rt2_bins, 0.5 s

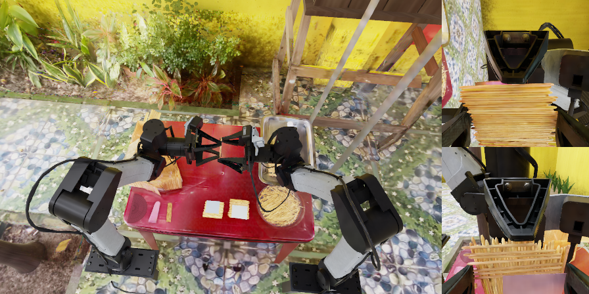R 300 28 228, 1 100 -2, 100 -1 1, 67. L 303 48 226, 3 -100 0, 1 0 100, 65. Camera -94 17 919, 50 2 -86, 8 -100 2

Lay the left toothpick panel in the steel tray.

0 128 128 129 128 127 128 125 128 128 128 128 127 128 98
